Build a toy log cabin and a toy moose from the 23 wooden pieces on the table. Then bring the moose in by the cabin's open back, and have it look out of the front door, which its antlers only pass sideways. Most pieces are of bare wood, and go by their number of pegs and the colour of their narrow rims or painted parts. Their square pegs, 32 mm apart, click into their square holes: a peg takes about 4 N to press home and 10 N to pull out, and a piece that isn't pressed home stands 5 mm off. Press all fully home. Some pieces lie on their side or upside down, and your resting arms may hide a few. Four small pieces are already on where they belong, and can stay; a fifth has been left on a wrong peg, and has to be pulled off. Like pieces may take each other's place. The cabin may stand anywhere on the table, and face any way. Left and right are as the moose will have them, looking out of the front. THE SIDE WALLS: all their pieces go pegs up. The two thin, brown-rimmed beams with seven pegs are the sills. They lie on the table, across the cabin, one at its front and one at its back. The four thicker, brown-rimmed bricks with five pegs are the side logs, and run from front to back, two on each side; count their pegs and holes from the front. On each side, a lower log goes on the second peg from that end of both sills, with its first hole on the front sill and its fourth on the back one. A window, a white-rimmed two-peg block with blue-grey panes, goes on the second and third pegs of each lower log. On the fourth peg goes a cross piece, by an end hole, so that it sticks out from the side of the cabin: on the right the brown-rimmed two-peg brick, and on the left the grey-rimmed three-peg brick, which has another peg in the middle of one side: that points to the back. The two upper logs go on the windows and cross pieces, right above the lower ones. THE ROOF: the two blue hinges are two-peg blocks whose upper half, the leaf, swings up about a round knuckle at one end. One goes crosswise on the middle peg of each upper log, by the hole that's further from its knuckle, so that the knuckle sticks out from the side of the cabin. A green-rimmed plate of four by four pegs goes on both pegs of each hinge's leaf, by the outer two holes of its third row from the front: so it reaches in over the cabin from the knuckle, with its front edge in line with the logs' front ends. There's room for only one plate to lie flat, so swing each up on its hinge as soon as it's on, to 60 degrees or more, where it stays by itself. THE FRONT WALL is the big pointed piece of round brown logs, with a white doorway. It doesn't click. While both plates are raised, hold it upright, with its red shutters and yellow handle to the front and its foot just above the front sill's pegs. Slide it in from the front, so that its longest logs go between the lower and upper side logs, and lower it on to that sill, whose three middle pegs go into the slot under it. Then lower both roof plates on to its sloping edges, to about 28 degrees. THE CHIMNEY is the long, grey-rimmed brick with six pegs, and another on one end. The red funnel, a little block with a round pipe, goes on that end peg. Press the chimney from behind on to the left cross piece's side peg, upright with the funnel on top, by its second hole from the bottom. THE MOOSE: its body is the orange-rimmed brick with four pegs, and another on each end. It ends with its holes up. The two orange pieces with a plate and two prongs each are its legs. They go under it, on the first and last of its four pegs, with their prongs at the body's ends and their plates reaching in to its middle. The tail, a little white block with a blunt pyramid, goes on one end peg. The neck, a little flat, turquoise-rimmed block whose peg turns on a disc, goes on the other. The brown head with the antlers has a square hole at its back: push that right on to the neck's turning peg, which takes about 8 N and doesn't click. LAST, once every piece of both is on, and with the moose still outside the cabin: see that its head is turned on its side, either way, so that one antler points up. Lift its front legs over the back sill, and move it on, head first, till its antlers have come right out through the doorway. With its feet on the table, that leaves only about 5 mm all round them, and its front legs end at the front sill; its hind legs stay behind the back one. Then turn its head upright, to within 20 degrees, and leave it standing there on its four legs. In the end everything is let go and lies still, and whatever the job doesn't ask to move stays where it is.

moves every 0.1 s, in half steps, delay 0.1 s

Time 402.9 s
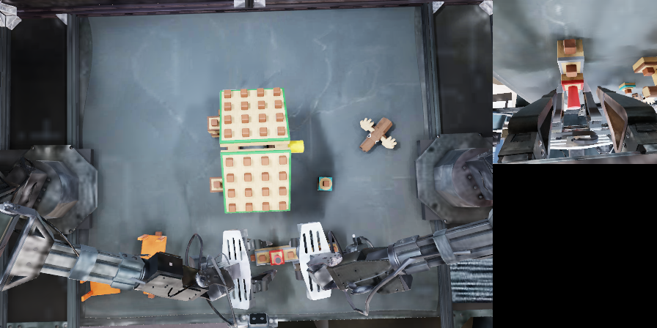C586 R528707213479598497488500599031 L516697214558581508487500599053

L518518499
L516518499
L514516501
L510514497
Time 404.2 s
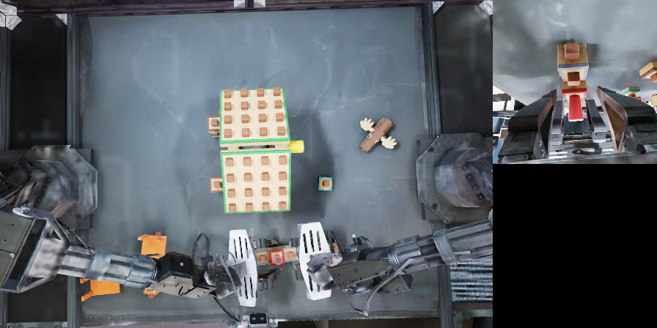C586 R528707213479598497488500599031 L519700214558581508487500599053

hold
hold
hold
L498502498502502500460
L500500498502502500460
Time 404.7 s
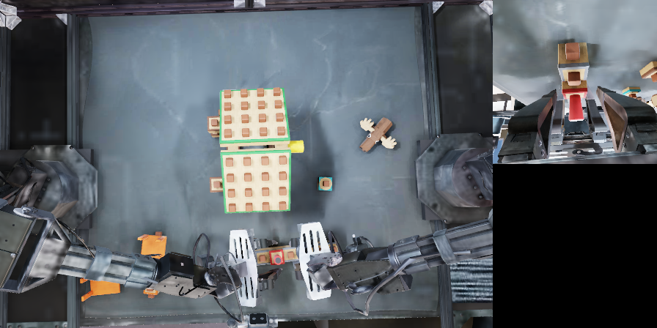C586 R528707213479598497488500599031 L519700214558581508487500599040

L500498498500500500460
L500500502500500500470
L500500500500500500470
L498502502500500502470
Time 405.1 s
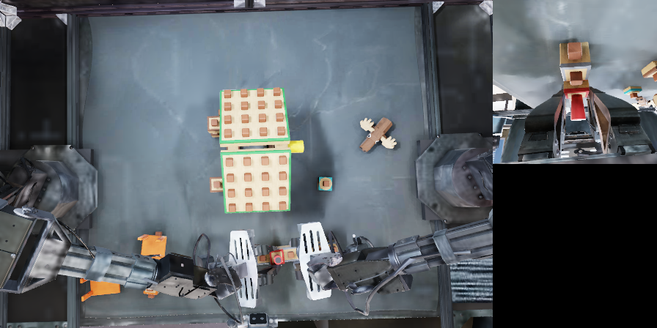C586 R528707213479598497488500599031 L519700214558581507487500599030

hold
hold
hold
hold
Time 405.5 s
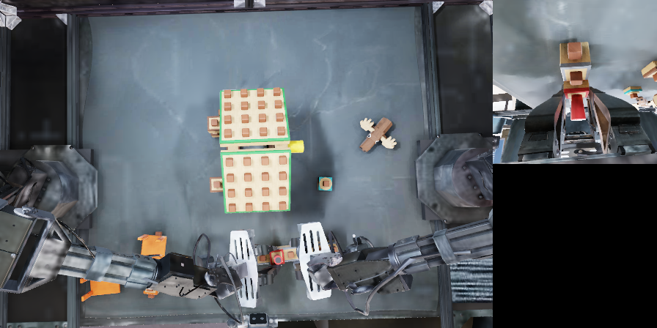C586 R528707213479598497488500599031 L519700214558581507487500599030

R504510502
R508516504500500496490
R512526505500500494490
R516532507502502492490
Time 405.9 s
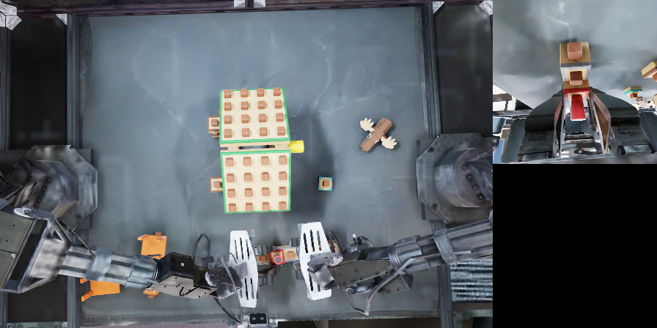C586 R528707213479598497488500599031 L519700214558581507487500599030

R516530507502500492490 L502494498500500498490
R514528507502500492490 L504488496
R514528507502502492490 L506482496500502496490
R514528507502502492490 L506478496
R514528507502500492490 L510472495500502494490
R514528507502500492490 L510466495498502494490
